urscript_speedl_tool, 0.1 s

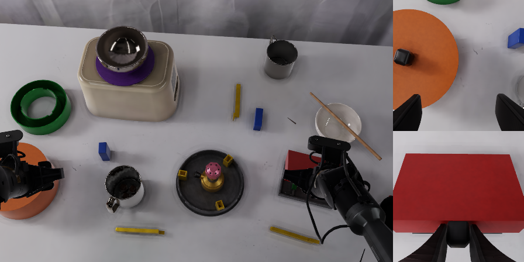R 268 886 297, 9 94 32, 96 0 -26, 20. L -337 794 280, -7 92 40, 99 0 17, 67. Camera 981, 0 90 44, 100 0 0

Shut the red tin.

speedl(in_tool([-0.039, 0.001, 0.031, 0.03, 0.06, -0.02]), a=5) # right
rq_move(206) # right
speedl(in_tool([0.000, 0.000, 0.000, 0.00, 0.00, 0.00]), a=5) # left
rq_move(82) # left
